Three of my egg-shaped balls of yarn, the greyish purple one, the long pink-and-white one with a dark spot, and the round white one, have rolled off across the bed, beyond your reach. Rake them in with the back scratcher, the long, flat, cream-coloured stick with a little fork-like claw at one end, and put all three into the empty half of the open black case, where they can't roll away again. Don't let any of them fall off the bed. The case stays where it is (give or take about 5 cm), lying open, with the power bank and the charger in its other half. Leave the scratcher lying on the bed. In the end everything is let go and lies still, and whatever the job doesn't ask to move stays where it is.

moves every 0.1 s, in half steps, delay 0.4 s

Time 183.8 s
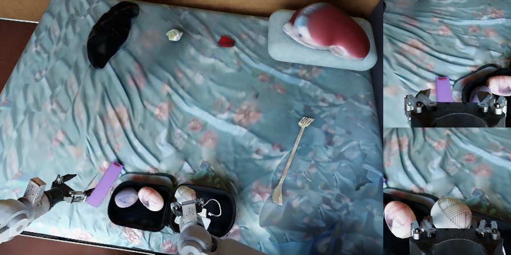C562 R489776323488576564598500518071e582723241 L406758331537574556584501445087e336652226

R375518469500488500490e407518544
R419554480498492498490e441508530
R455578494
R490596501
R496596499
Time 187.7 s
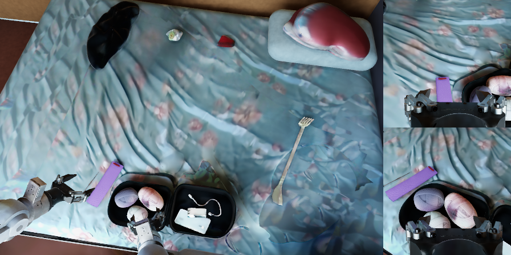C562 R460777310478575563595500533083e564731248 L406758331537574556584501445087e336652226

R635474515508502501500
R633474515508502501500
R637474515508502501500e572392402
R637474515508502501500e558390400
R636480511506504501500
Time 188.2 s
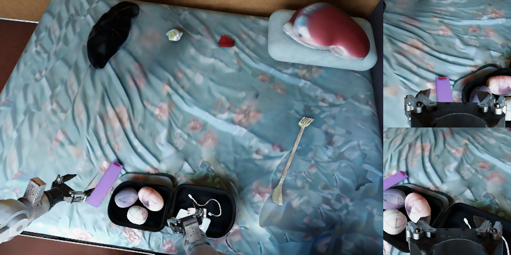C562 R493770313477570568595501531083e595711233 L406758331537574556584501445087e336652226

R637480513508504501500
R623486513506504499500
R608490510504502499500
R574492509
R559496507502504498500
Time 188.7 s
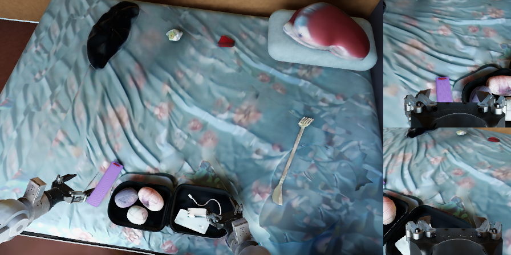C562 R526763316476564573595501530083e611684212 L406758331537574556584501445087e336652226

R527496505
R514500502
R504500501
R504500501
R504500501
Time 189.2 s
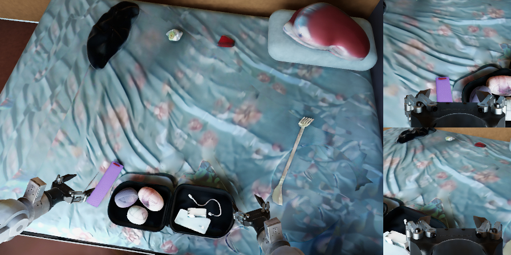C562 R545761318477562575596501529083e613668202 L406758331537574556584501445087e336652226

hold
hold
hold
hold
hold
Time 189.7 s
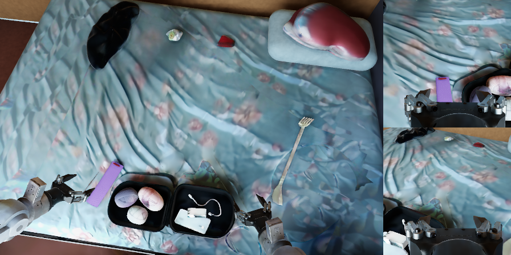C562 R546761319477562575596501529083e613668202 L406758331537574556584501445087e336652226

hold
hold
hold
hold
hold
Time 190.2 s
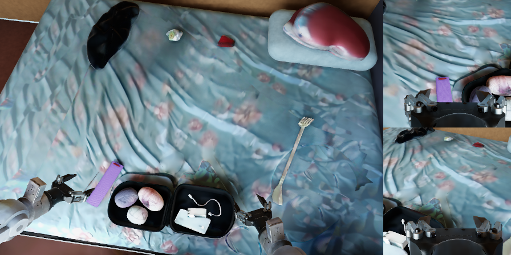C562 R546761319477562575596500528083e613668202 L406758331537574556584501445087e336652226

hold
hold
hold
hold
hold
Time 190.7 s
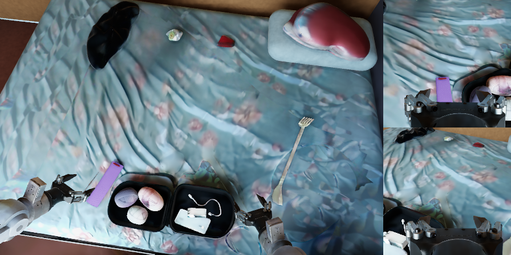C562 R546761319477562575596500528083e613668202 L406758331537574556584501445087e336652226

done
